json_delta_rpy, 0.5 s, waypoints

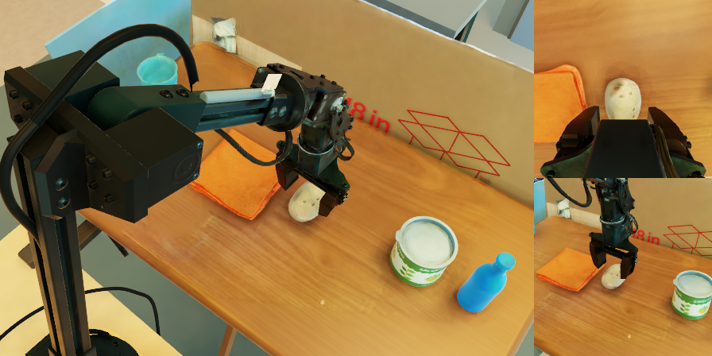R 312 -23 48, -1 -1 -100, -6 -100 1, 50. Camera 16 -184 564, 45 34 -83, 60 -80 0

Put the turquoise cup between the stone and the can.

{"arm": {"position": {"x": 19.2, "y": 148.4, "z": 20.6}, "rotation": {"roll": 4.4, "pitch": -3.1, "yaw": -9.6}, "grip": 0.74}}
